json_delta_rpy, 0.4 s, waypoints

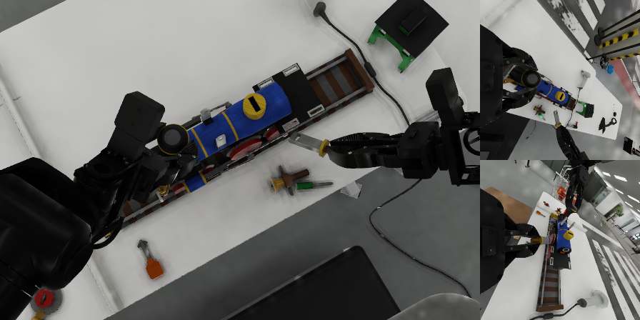R 322 -216 149, 52 61 -59, 31 -78 -54, 13. L 462 5 203, 28 -51 -81, -88 -48 0, 49. Camera 216 34 1101, 18 -11 -98, -52 -86 0

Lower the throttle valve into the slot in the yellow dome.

{"right": {"position": {"x": 20.5, "y": 12.6, "z": 95.1}, "rotation": {"roll": 6.7, "pitch": 19.8, "yaw": -11.4}, "grip": 0.00}, "left": {"position": {"x": -0.1, "y": -0.2, "z": 0.0}, "grip": 0.06}}
